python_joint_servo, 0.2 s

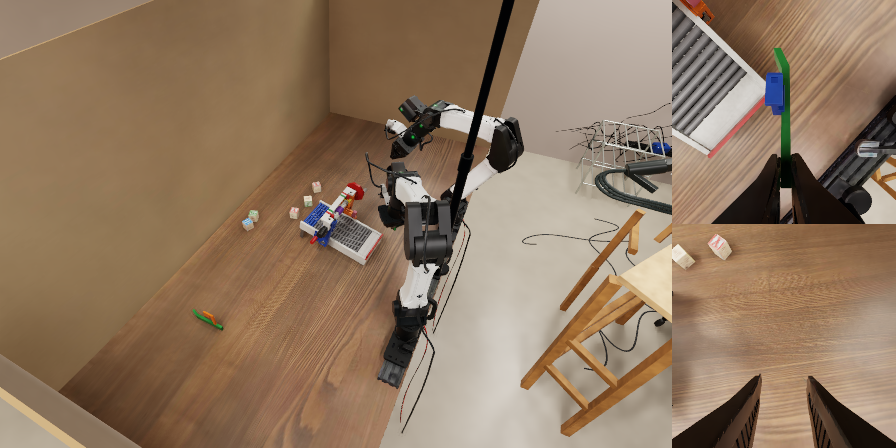R joints -18 63 57 -54 -5 -8, 263 -321 201, 50 -7 -86, -16 -99 -1, 34. L joints -60 87 66 -53 1 -11, 157 -33 141, 11 -26 -96, -76 -64 9, 7. Camera -65 832 1046, 31 -62 -72, -90 -44 0
right.servo_j([-0.320, 1.098, 0.992, -0.941, -0.088, -0.139])
right.gripper.move(0.034)
left.servo_j([-1.052, 1.513, 1.152, -0.926, 0.020, -0.193])
left.gripper.move(0.007)

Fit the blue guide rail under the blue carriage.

left.servo_j([-1.060, 1.551, 1.122, -0.926, -0.207, -0.390])
left.gripper.move(0.000)
